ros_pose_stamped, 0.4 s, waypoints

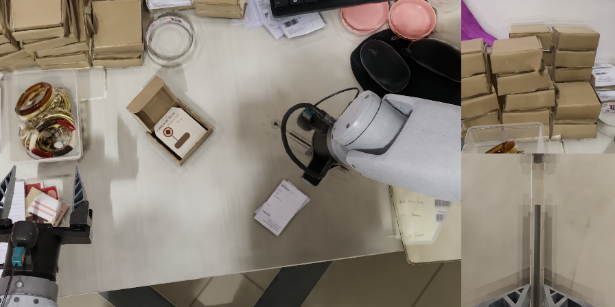R 382 -193 23, 18 19 -97, 75 -66 1, 5. L 359 200 194, 95 -14 -27, -15 -99 0, 83. Camera 150 -25 1202, 20 -3 -98, -13 -99 0
right_pose: {position: {x: 0.3822, y: -0.1925, z: 0.0226}, orientation: {x: -0.903, y: -0.408, z: -0.122, w: 0.051}}
right_gripper: {position: 0.0055}
left_pose: {position: {x: 0.3589, y: 0.2002, z: 0.1937}, orientation: {x: 0.794, y: -0.060, z: 0.603, w: 0.042}}
left_gripper: {position: 0.0826}

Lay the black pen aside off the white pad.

right_pose: {position: {x: 0.3813, y: -0.1926, z: 0.0164}, orientation: {x: -0.903, y: -0.409, z: -0.121, w: 0.051}}
right_gripper: {position: 0.0215}
